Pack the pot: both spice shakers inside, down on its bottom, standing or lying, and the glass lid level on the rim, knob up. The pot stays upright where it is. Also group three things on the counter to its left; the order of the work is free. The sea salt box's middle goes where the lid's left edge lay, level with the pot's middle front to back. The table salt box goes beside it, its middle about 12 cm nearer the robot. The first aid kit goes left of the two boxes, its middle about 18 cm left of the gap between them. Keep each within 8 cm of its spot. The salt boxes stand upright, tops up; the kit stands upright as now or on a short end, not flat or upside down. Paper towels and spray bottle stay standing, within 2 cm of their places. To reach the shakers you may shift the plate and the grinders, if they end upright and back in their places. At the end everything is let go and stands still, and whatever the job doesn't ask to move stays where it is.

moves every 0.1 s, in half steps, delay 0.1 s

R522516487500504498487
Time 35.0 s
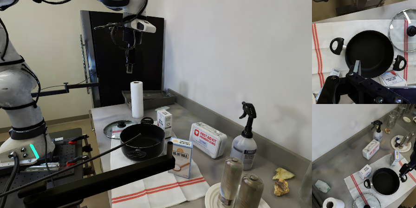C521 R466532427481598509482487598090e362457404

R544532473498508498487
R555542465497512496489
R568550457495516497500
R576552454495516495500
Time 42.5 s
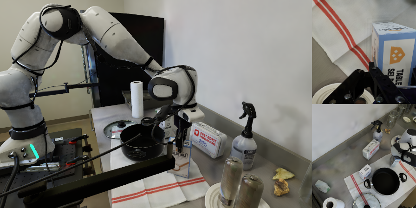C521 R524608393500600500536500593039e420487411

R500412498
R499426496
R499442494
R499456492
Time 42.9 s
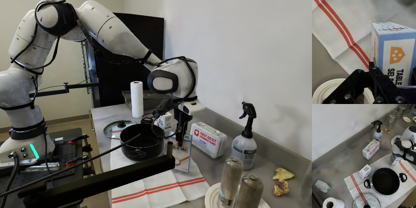C521 R524602394500600502536498593039e418485410

R499464492
R501468492
R503474493
R506484497
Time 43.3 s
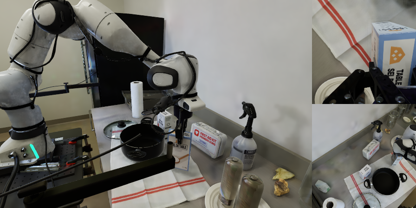C521 R523598393499600501535500594039e417483410

R506494501
R506502501
R506506501
R506506499
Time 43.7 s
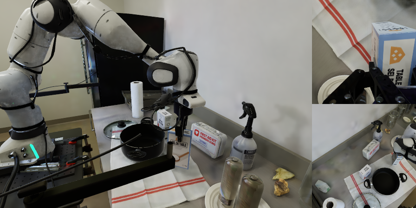C521 R523597393499600500536500593039e416482411

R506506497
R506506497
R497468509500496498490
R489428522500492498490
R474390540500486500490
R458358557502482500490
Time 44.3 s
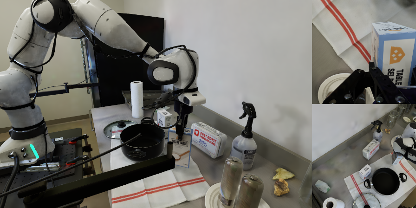C521 R524591395500600499534501594042e413480411

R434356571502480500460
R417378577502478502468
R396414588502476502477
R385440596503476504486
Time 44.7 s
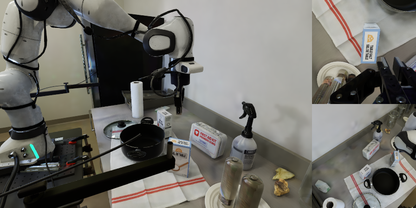C521 R519565405501600499524501597006e402471412

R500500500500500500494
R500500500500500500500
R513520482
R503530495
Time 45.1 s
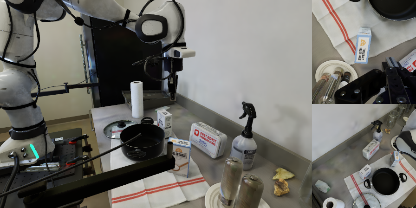C521 R515558407503600498523501597000e396467412

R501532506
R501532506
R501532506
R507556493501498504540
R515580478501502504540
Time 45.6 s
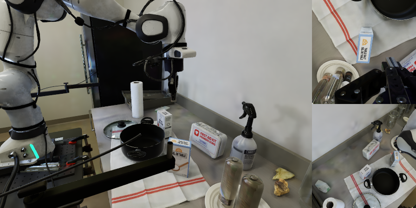C521 R515560407502600498523501597002e397468412

R518574475503502504540
R527580468504504499540
R533580467506506499540
R532574471506506497540
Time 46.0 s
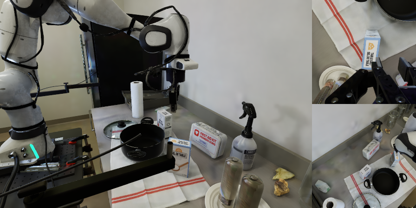C521 R516570402498600497526504597040e402471412

R532582473506506497537
R533584475506506497527
R531580479508506497518
R526560486508504497508
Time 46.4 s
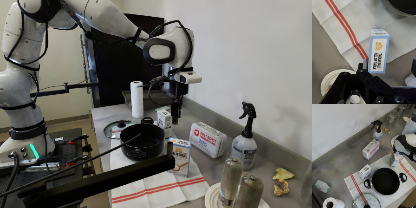C521 R519581398497600497530504595077e408475412

R523552491505502495500
R520546497505500495500
R518544499505500495500
R516540502507500495500
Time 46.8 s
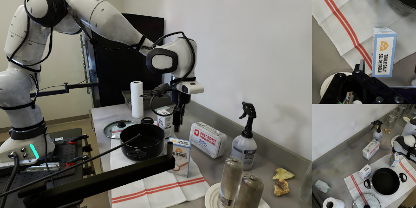C521 R520588396496600497531504595077e412479412

R514538500507500495500
R514534500507500495500
R514530500507500495500
R514530502507500493500
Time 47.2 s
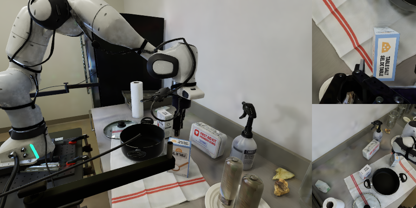C521 R520592395495600497532504595077e414480412

R512530502505500493500
R512526502505500495500
R509520505505500495500
R509514505507500495500
